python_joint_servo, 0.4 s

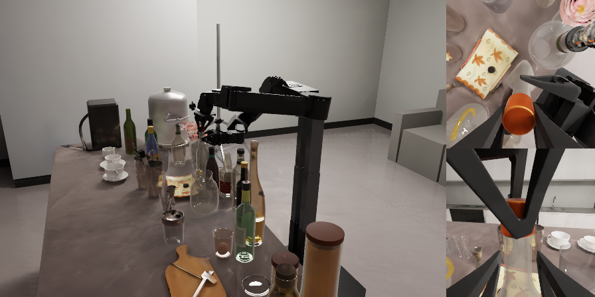R joints -24 40 64 -122 -32 -60 0, 431 -163 241, 99 13 11, 13 -99 0, 41. L joints 98 3 -98 84 100 26 -70, 430 -159 292, 14 -17 -98, -87 -49 -4, 30. Camera 1002 1680 887, -33 -88 -34, -94 35 0
right.servo_j([-0.410, 0.696, 1.124, -2.122, -0.559, -1.048, 0.005])
right.gripper.move(0.041)
left.servo_j([1.709, 0.060, -1.718, 1.457, 1.749, 0.447, -1.220])
left.gripper.move(0.030)

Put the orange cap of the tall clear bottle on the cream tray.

right.gripper.move(0.012)
left.servo_j([1.716, 0.115, -1.700, 1.484, 1.804, 0.839, -1.206])
left.gripper.move(0.014)
